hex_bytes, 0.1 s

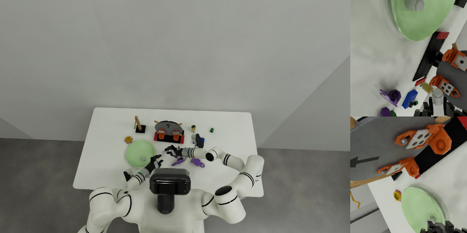R -56 1200 422, -76 60 27, 41 76 -51, 21. L -102 1187 369, 52 48 71, -25 -71 66, 30. Camera 1330, -1 87 49, 100 1 0

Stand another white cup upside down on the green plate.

7DF8517E58297B787BFFF8008008008008008007D0
